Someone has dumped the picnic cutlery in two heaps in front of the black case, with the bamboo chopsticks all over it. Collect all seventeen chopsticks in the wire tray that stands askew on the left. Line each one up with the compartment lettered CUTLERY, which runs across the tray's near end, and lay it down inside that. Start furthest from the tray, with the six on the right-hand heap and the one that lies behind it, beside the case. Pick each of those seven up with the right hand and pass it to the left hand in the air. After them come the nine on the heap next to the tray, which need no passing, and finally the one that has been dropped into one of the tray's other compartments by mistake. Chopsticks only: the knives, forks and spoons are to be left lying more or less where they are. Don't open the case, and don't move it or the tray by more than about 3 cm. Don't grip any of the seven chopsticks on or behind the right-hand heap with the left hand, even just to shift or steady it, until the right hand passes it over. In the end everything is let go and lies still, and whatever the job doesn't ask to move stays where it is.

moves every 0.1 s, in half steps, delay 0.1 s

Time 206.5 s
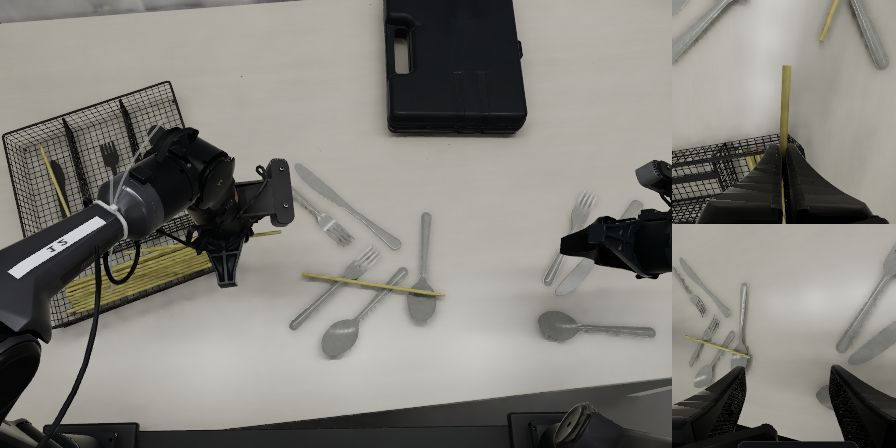C569 R580682308451584523586551497059 L468692315504600506515505401004

L412502495492476508496
L410502493492476508496
L412510493492478508496
L412518491492478508496
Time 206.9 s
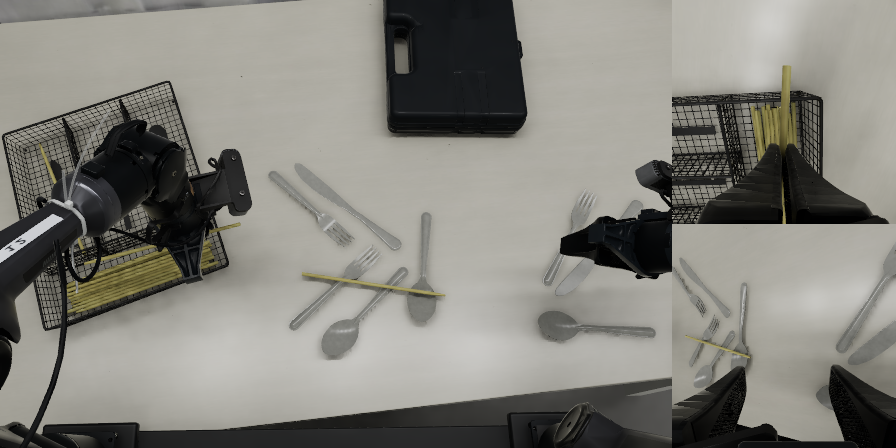C569 R580682308451584523586551497059 L455692315501600505528504404004

L428540491492484506496
L446558492494492504496
L470576497
L484588499
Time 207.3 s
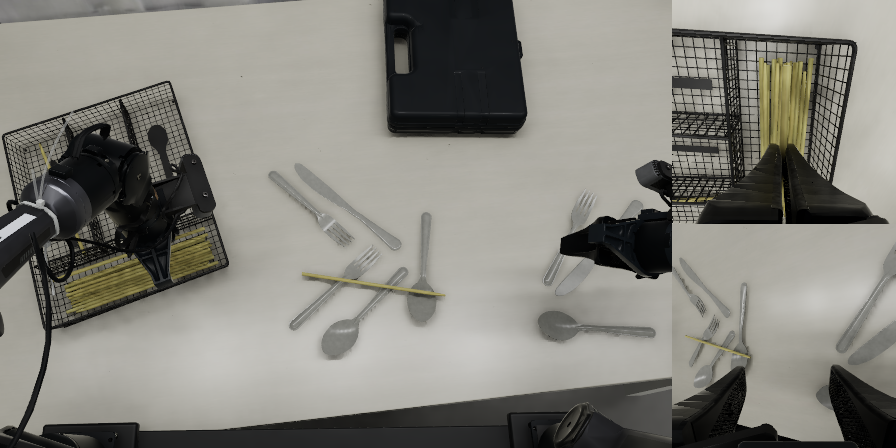C569 R580682308451584523586551497059 L444697314497600502537503407004

L492578500
L496562500
L496540500
L494528496
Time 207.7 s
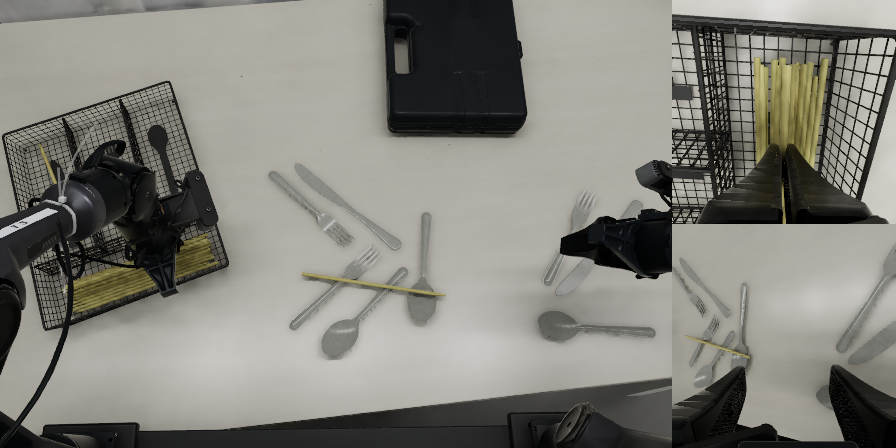C569 R580682308451584523586551497059 L444708314497600502537503407004

L494518494496502500514
L494514494496500500510
L494512494496500500507
L494512494
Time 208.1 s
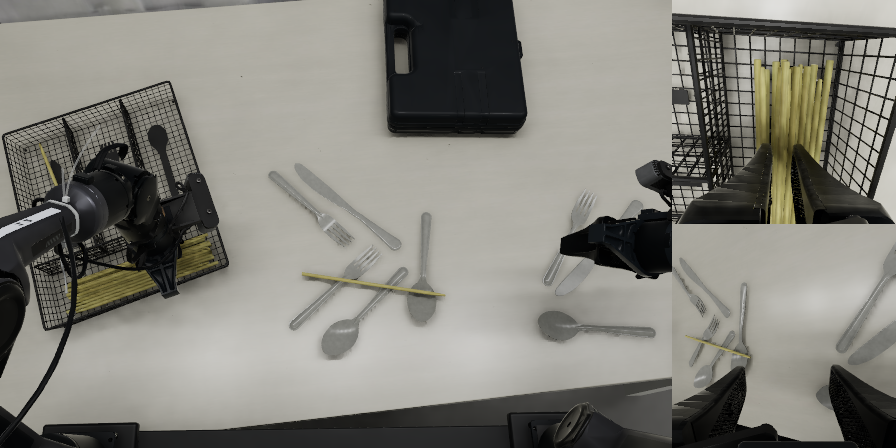C569 R580682308451584523586551497059 L443710315498600503537503407014

L496512494
L496510494
L496478494
L498446496
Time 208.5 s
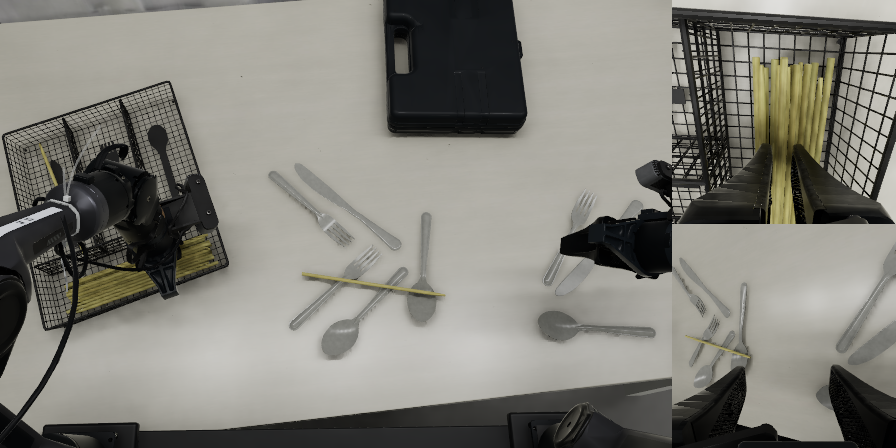C569 R580682308451584523586551497059 L443710314497600502537503407014

L508416498498504500500
L518396501500506500500
L538408499500510498500
L558426492500514498500
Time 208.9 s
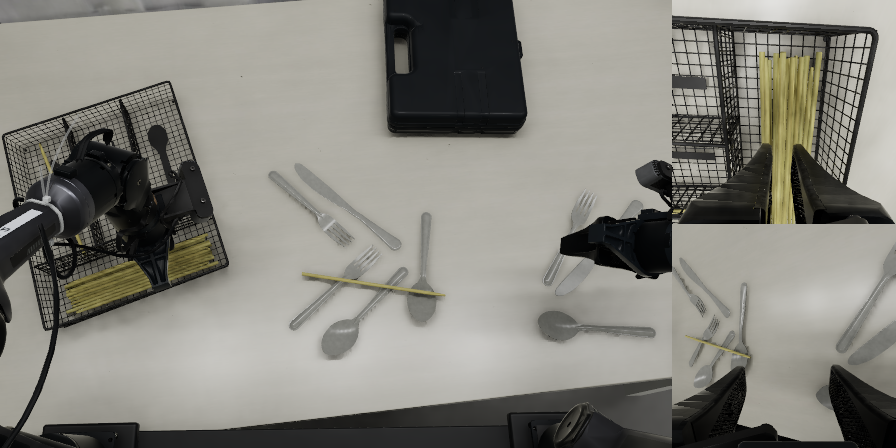C569 R580682308451584523586551497059 L443699314497600501535502407014

L574452489500516496512
L584468487502516496512
L588480489502514494506
L590486489502514494500
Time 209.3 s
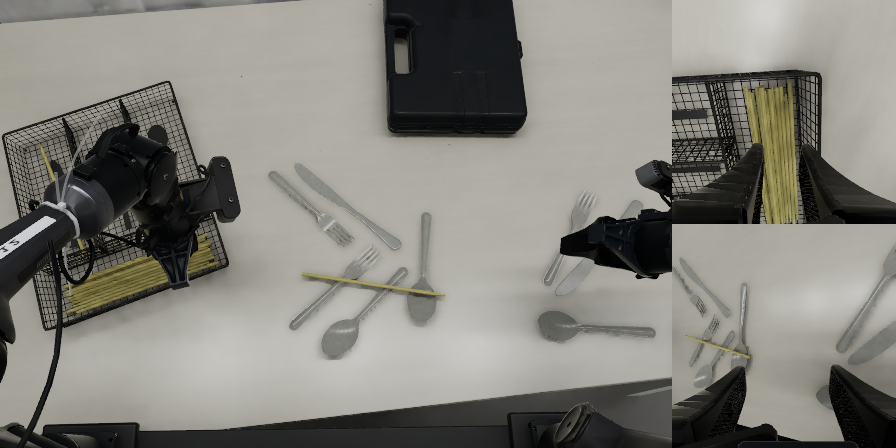C569 R580682308451584523586551497059 L454693313498600502525503403025

L590490489500512496500
L590494487500512496500
L590494487498512496500
L590494487500512496500
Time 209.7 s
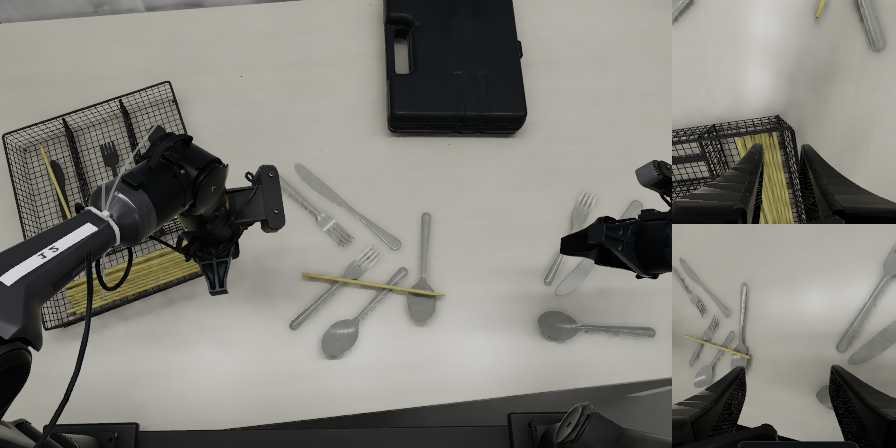C569 R580682308451584523586551497059 L468692312500600504516504401025

L590494487500514496500
L590494487500514498500
L589494485498514498500
L589494485498512498500
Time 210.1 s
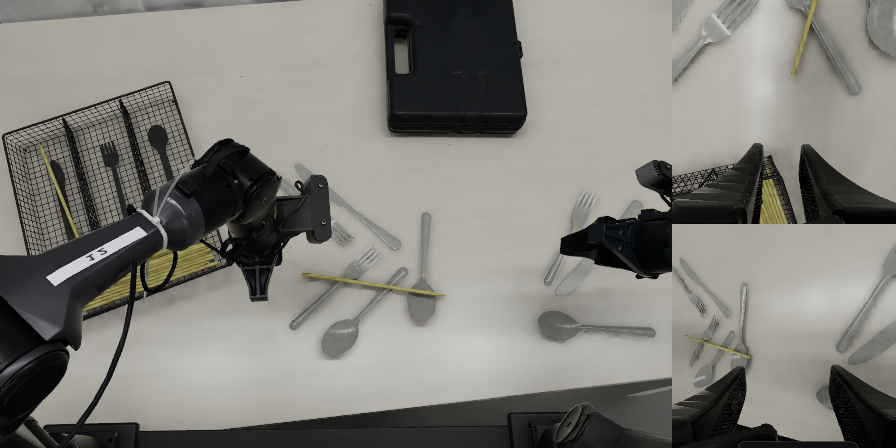C569 R580682308451584523586551497059 L482692310502600505507504400025

L587494485500512496500
L587494485500512496500
L589494483500514496500
L589494483500514498500
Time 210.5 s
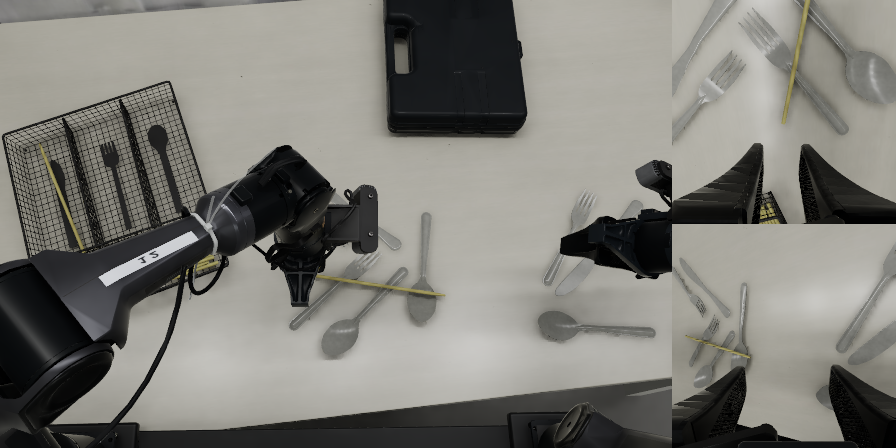C569 R580682308451584523586551497059 L495692309504600505498505400025

L587494483498514498500
L579494483498512498500
L560494486498508498500
L549494484500506498500
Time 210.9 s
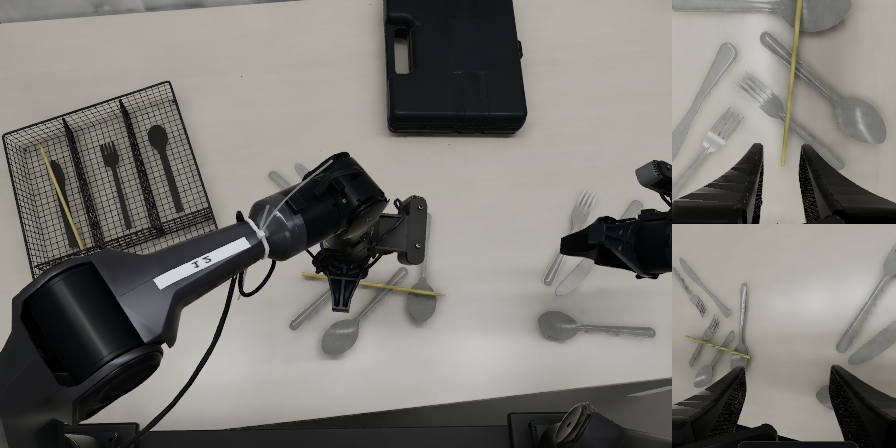C569 R580682308451584523586551497059 L508692308505600505490506401025

L544492486500506498500
L542492486
L536492489498504500500
L530492491
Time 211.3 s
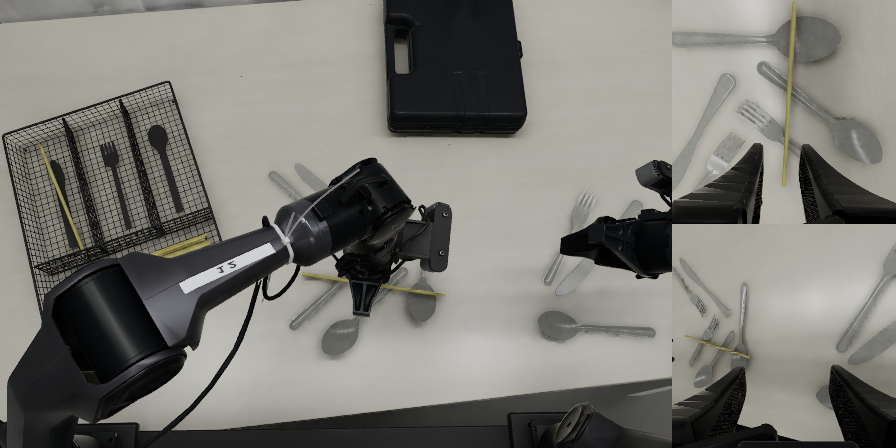C569 R580682308451584523586551497059 L515693307506600506486506401025

L524492491498502500500
L518494489
L512498490
L508504492
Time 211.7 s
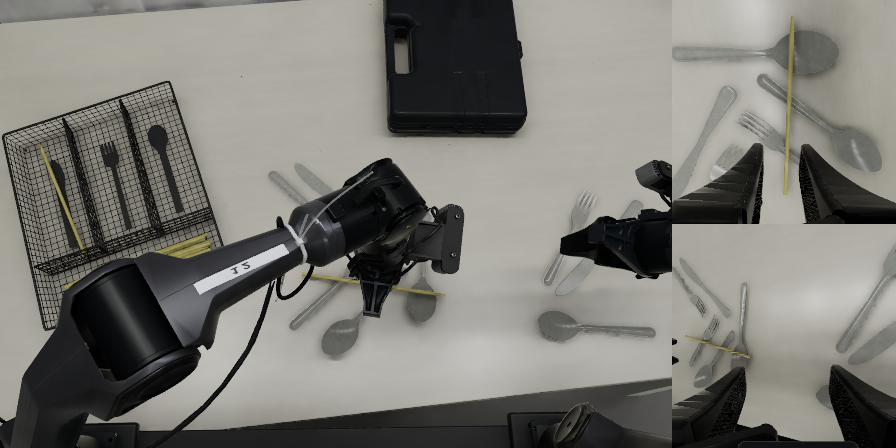C569 R580682308451584523586551497059 L517693307506600505484506401025

L508510492
L508508492
L506504492
L508500492
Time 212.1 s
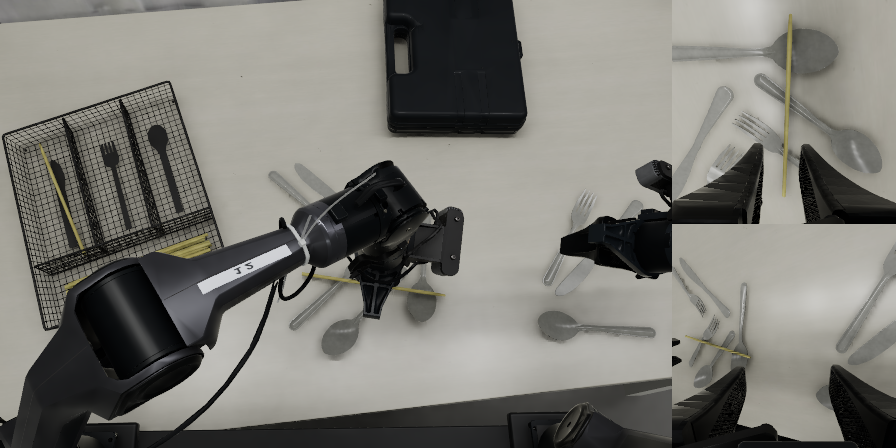C569 R580682308451584523586551497059 L517694306505600505484505401025

L508500492
L508498492
L508498492
L506498494
L504500496
hold
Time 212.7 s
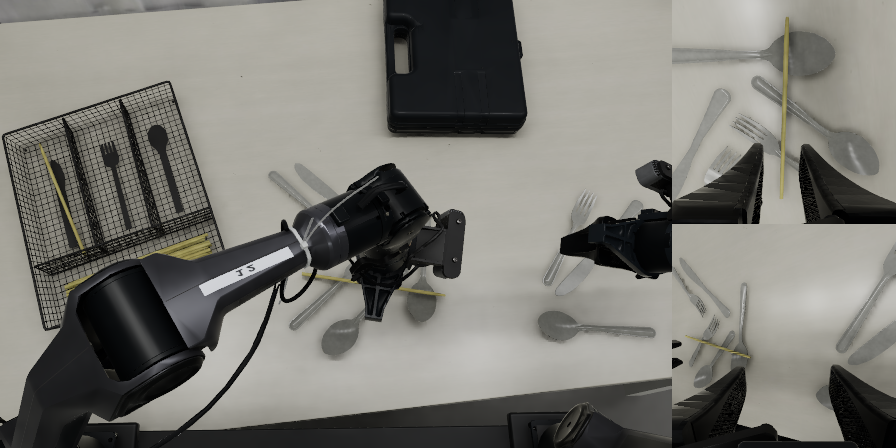C569 R580682308451584523586551497059 L518694305505600504484505401025

hold
hold
hold
L492518502500500502489
L484536505498500504489
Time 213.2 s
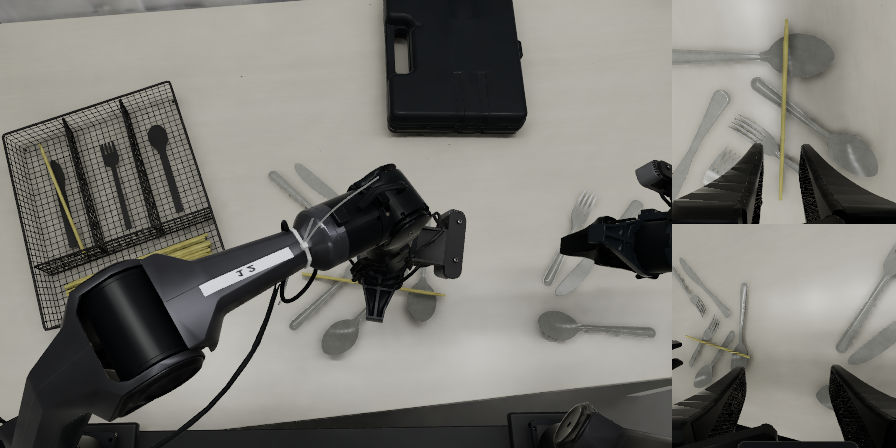C569 R580682308451584523586551497059 L518694305506600504485505401023

L478550505496500504494
L476556507496502506500
L480558509496502506500
L482560511
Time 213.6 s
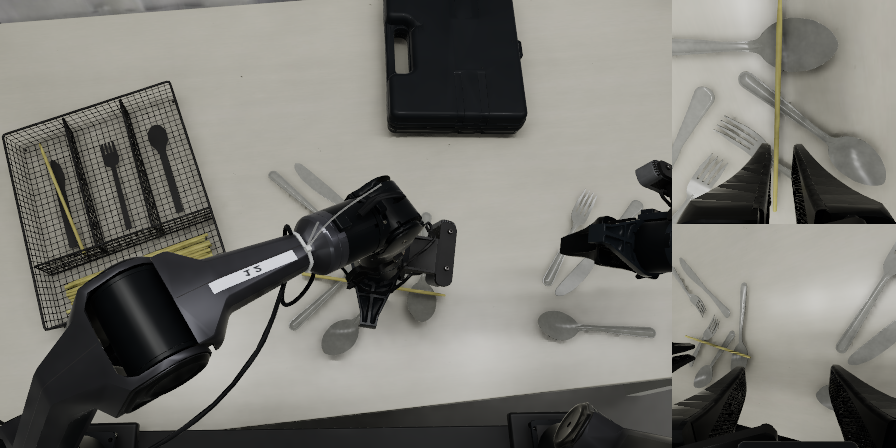C569 R580682308451584523586551497059 L516702305503600502485503401015

L488558508
L492554508
L494542508
L494530508
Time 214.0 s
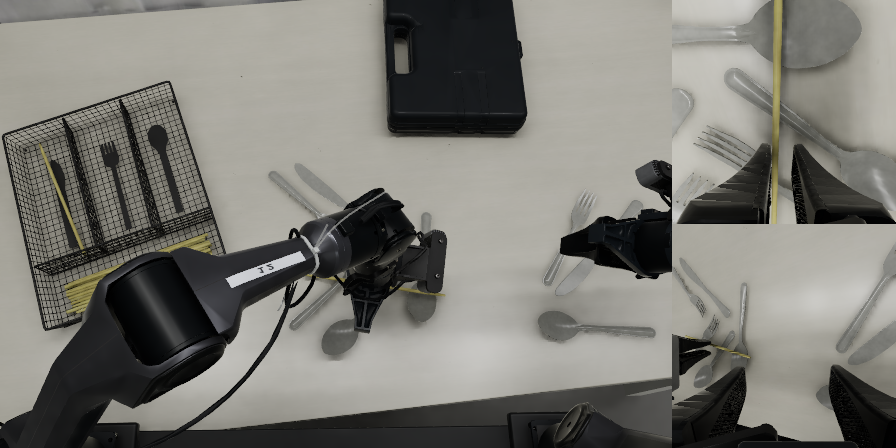C569 R580682308451584523586551497059 L515711305502600502484502401015

L494516506
L494508506
L494504506
L494502506
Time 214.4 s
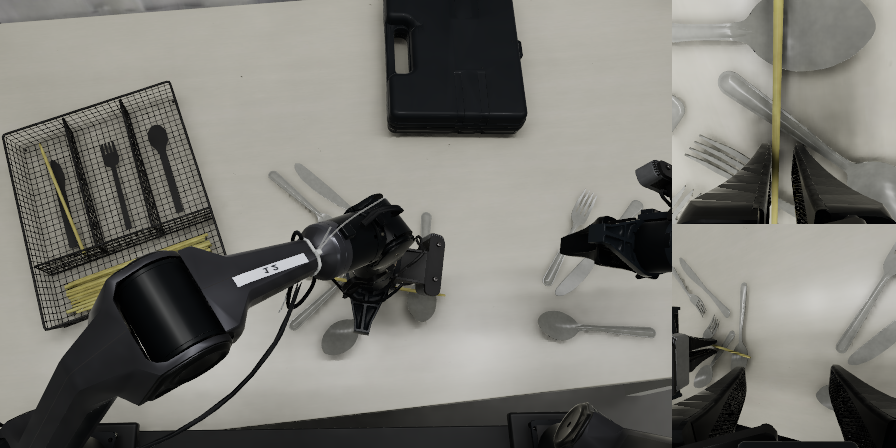C569 R580682308451584523586551497059 L515714305502600502484502401015

L494502506
L494502504
L496502502500500502485
L498502502500500502485
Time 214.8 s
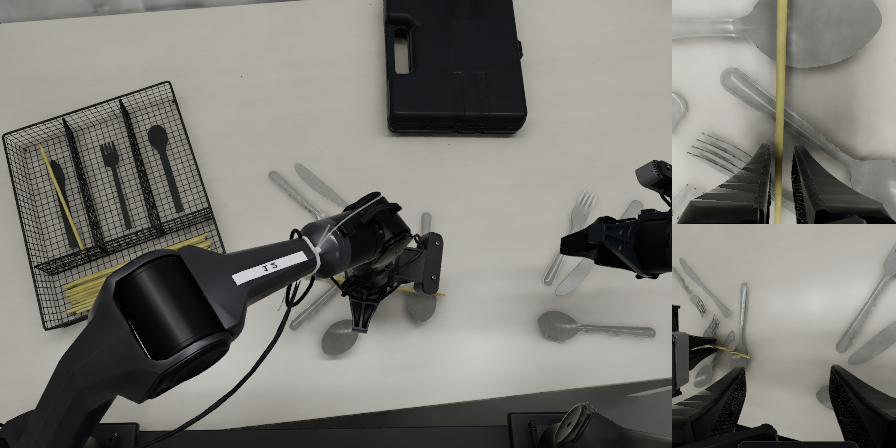C569 R580682308451584523586551497059 L514714306502600502484502401010

hold
hold
hold
L500488500
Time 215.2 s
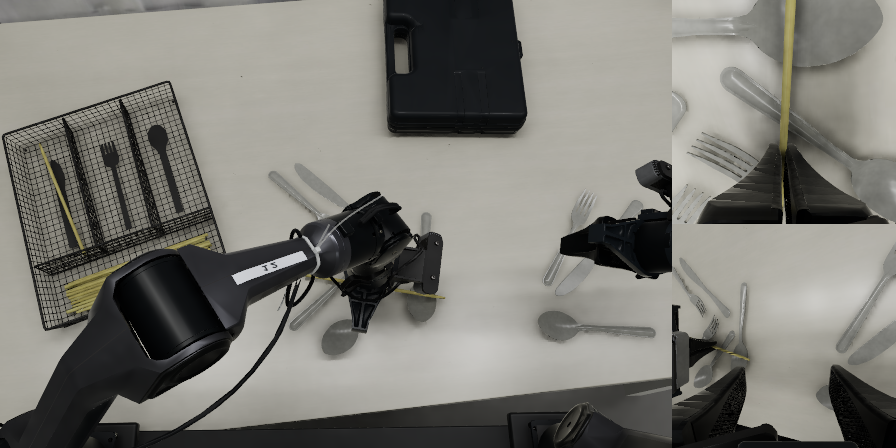C569 R580682308451584523586551497059 L514714306502600502484502401004

L500476502
L500438502502500498496
L502402502504500494496
L502374504506500492496
L504362504508500490496
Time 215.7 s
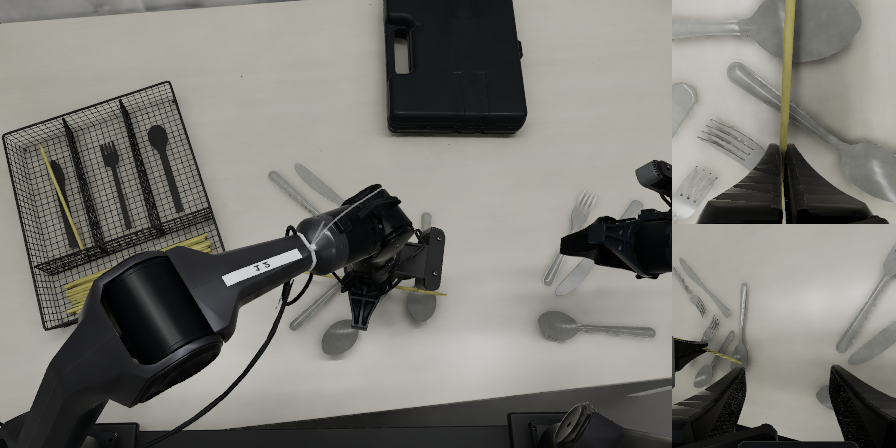C569 R580682308451584523586551497059 L514707305502600502484502401004

L502402502506500492496
L500444500
L498474500
L498484500
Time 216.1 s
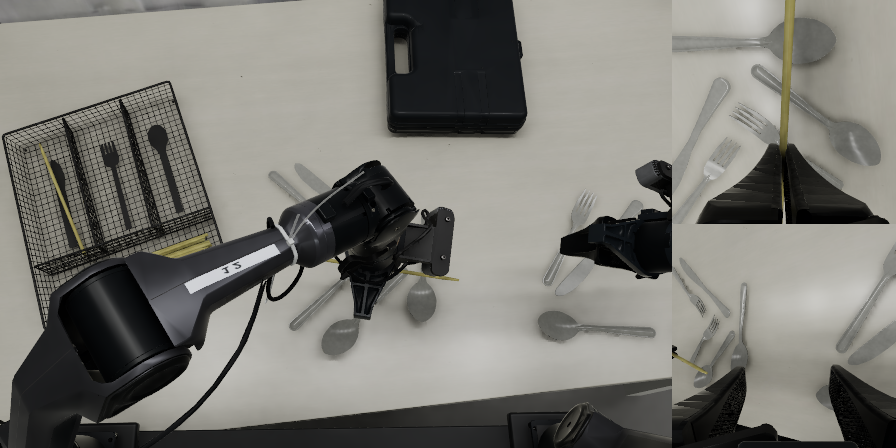C569 R580682308451584523586551497059 L515694306506600504484505401004

L498484500
L500486500
L500490502
L500494502
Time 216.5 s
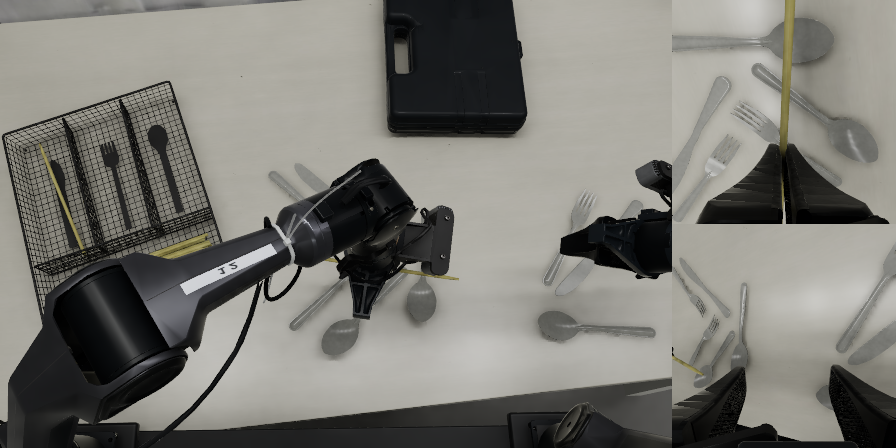C569 R580682308451584523586551497059 L514692306506600504484505401004

hold
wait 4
L470502501500494502496
L440502502498488502496
L420506505498486502496
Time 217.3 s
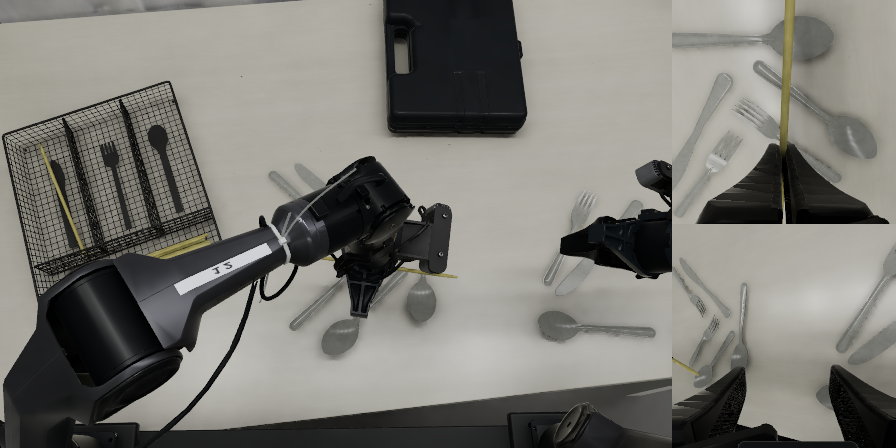C569 R580682308451584523586551497059 L512691306506600504485505401004

L414510507498484502496
L414510507500484500496
L416510505500484500496
L416508505500484500496
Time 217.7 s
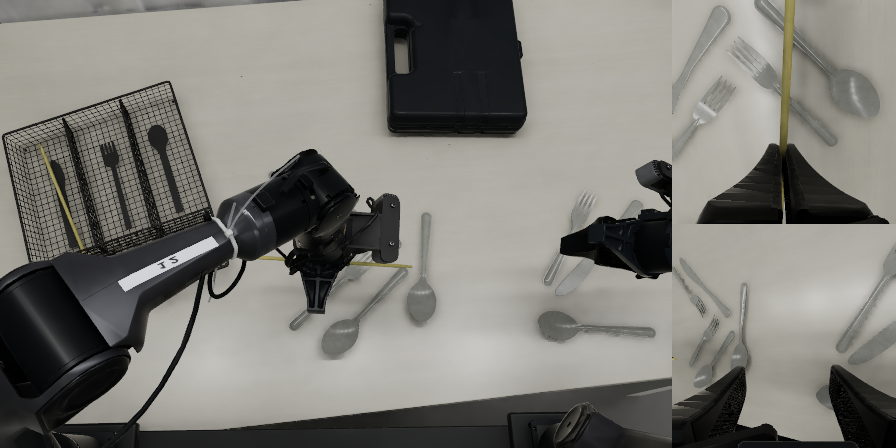C569 R580682308451584523586551497059 L497691307504600503495504400004

L416510505500486500496
L418510505500486500496
L416510505498486500496
L414510503498486500496
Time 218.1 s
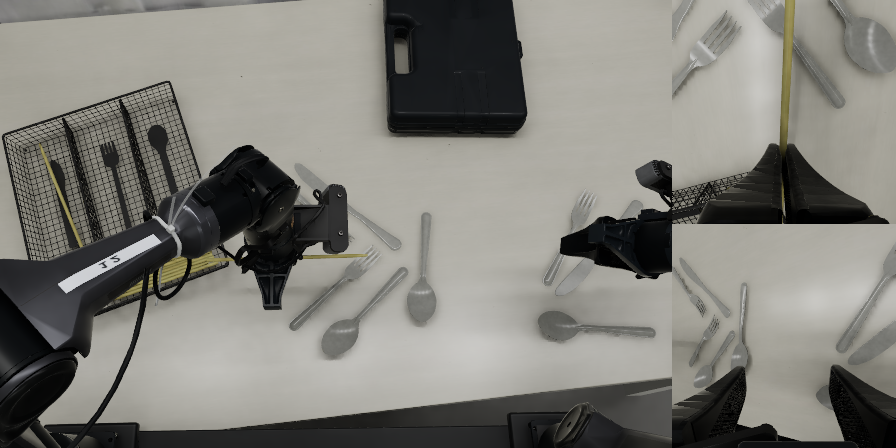C569 R580682308451584523586551497059 L483691308503600503504503400004

L416510503498486500496
L418510501498486500496
L418510503500484500496
L418510501500486500496
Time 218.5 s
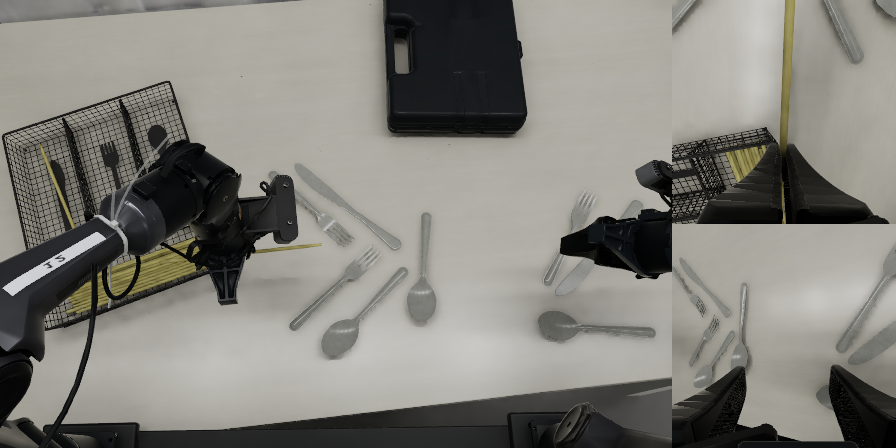C569 R580682308451584523586551497059 L469691309502600503513502401004

L416510501498486500496
L414508503498486502496
L416508503498486502496
L416510501498486502496
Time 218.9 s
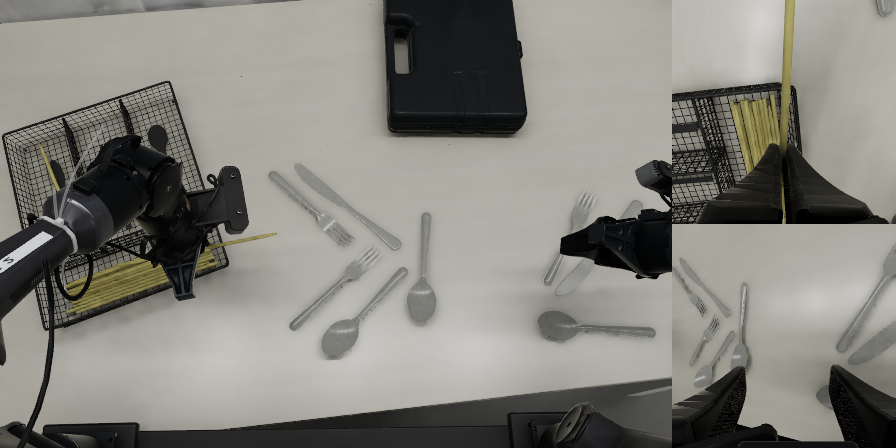C569 R580682308451584523586551497059 L455691310501600502523502403004

L414510501498486502496
L416510501500486502496
L418522501500488502496
L418536501500490502496
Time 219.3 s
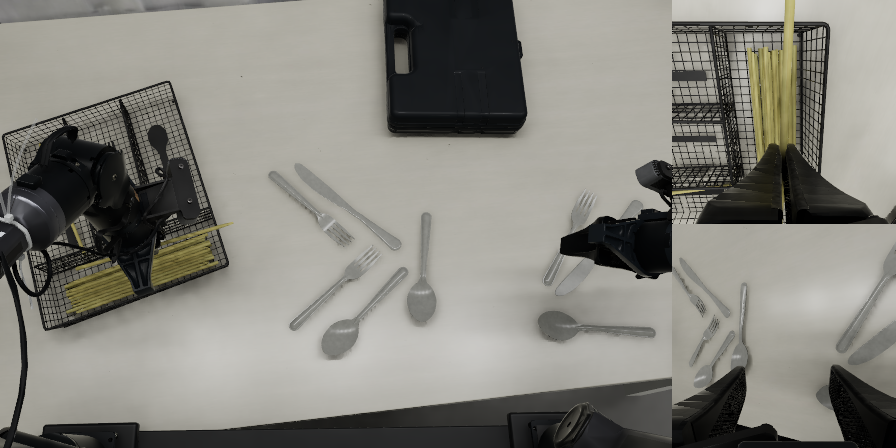C569 R580682308451584523586551497059 L441691311501600502532501405004

L426540501500492502496
L452562500
L476584497
L490596494
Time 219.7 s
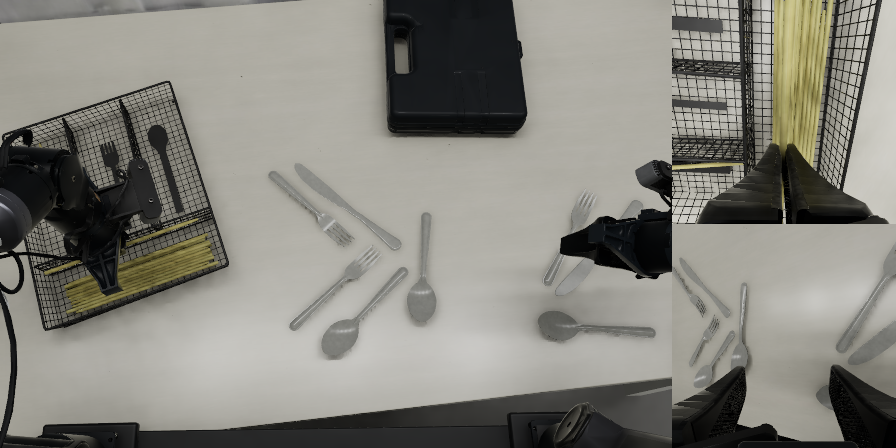C569 R580682308451584523586551497059 L430697312500600503537503407004

L494582494
L496566496
L498546496
L500534494
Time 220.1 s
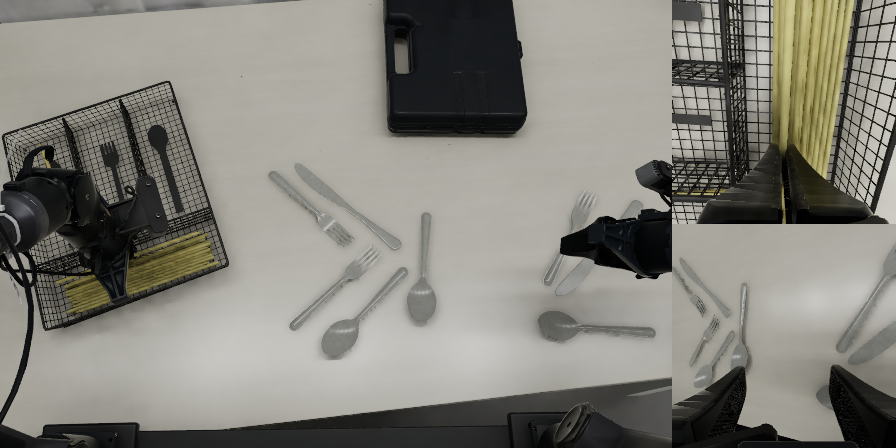C569 R580682308451584523586551497059 L429708312500600503537503407004

L500524490496502500514
L500518490496502500510
L500516488496502500507
L500516488
